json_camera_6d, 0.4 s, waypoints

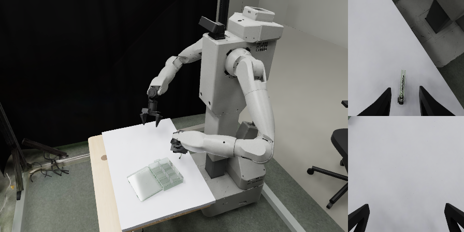R -157 56 1723, -12 99 2, -92 -12 36, 89. L 46 215 1600, 13 43 89, 97 13 -21, 34. Camera 1131, 0 -83 -56
{"right": {"position": [-0.157, 0.056, 1.723], "rotation": [-0.362, -0.021, -0.932, -0.925, -0.120, 0.362], "gripper": 0.089}, "left": {"position": [0.046, 0.215, 1.600], "rotation": [0.206, -0.894, 0.398, 0.969, 0.131, -0.208], "gripper": 0.034}}

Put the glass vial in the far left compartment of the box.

{"right": {"position": [-0.165, 0.057, 1.717], "rotation": [-0.340, 0.027, -0.940, -0.937, -0.094, 0.336], "gripper": 0.089}, "left": {"position": [0.043, 0.223, 1.609], "rotation": [0.251, -0.889, 0.382, 0.956, 0.168, -0.239], "gripper": 0.033}}
